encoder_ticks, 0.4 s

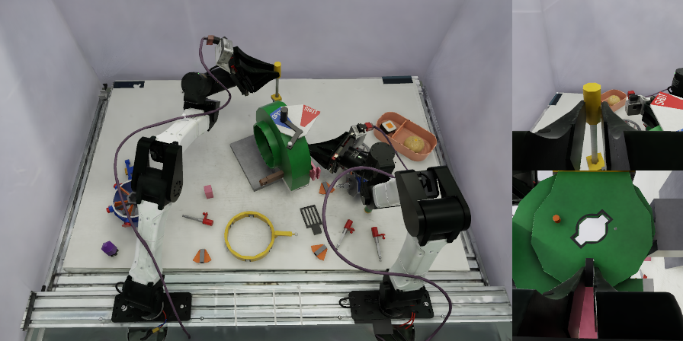R joints 6 105 35 70 -46 92, 378 -114 166, 61 79 0, -1 1 -100, 8. L joints -17 137 112 70 60 -40, 510 -14 322, 9 -93 36, -99 -11 -2, 16. Camera -165 18 971, 51 2 -86, -1 -100 -2
2112,3238,2449,2846,1523,3091,8,1850,3612,3323,2850,2726,1596,16

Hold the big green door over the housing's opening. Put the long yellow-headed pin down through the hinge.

2112,3237,2449,2844,1521,3090,0,1848,3646,3308,2810,2744,1639,13
